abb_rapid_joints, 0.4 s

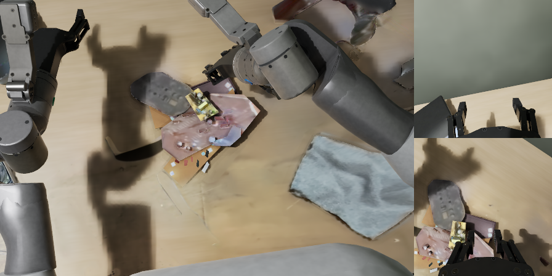R joints 35 25 -51 -97 76 67 -41, 474 -44 143, 44 25 -87, 55 -84 4, 31. L joints 0 8 0 -102 -7 30 -8, 566 216 209, 94 -16 -30, -16 -99 1, 72. Camera 122 25 920, 27 -4 -96, -14 -99 0
T_ROB_R: MoveAbsJ [34.7,24.6,-50.7,-97.0,75.7,67.1,-41.4], vmax, fine, tool0;
T_ROB_R: g_MoveTo 30.7;
T_ROB_L: MoveAbsJ [-0.1,8.1,-0.3,-101.6,-6.7,29.5,-8.0], vmax, fine, tool0;
T_ROB_L: g_MoveTo 72.4;

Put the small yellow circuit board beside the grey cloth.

T_ROB_R: MoveAbsJ [54.2,17.7,-74.7,-85.4,126.3,54.2,-80.5], vmax, fine, tool0;
T_ROB_R: g_MoveTo 30.3;
